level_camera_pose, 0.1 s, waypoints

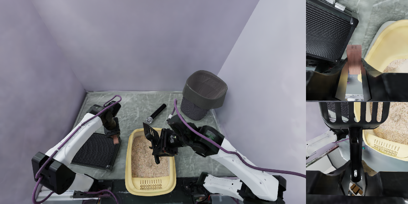R 32 562 165, -64 76 12, 76 65 -6, 22. L -204 687 292, -2 99 15, 96 -2 28, 25. Camera 858, 2 78 63, 100 -3 0
R508641291436576512576565494022 L449672323498599515596498528025

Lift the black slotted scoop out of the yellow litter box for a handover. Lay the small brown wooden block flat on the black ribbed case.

R505636294425564518564577492000 L446673319502598518599496514000
